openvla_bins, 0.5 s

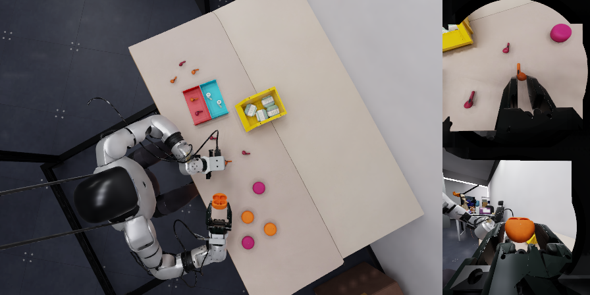R -6 182 852, 4 -98 -18, 100 5 -4, 49. L 9 61 1034, 72 -2 69, 8 99 -5, 16. Camera 1077, 0 -8 -100

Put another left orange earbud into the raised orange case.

125 118 133 128 129 122 19 120 129 103 139 162 191 28
